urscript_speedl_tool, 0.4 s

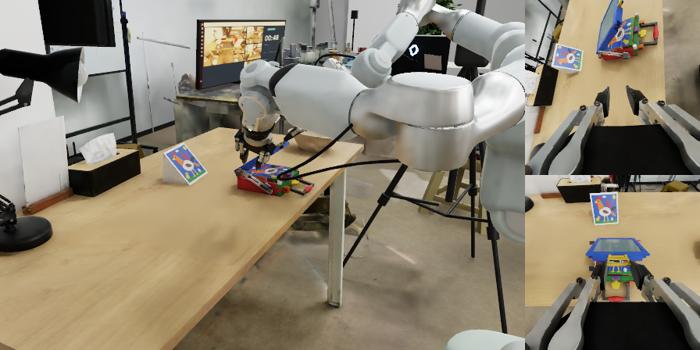R 79 324 1239, -66 68 32, 44 -1 90, 41. L -29 343 1039, -12 74 66, 90 37 -25, 29. Camera 484, 0 33 94, 100 0 0

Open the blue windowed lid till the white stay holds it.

speedl(in_tool([0.125, 0.001, 0.020, 0.00, 0.00, 0.00]), a=5) # right
rq_move(172) # right
speedl(in_tool([0.000, 0.000, 0.000, 0.00, 0.00, 0.00]), a=5) # left
rq_move(178) # left
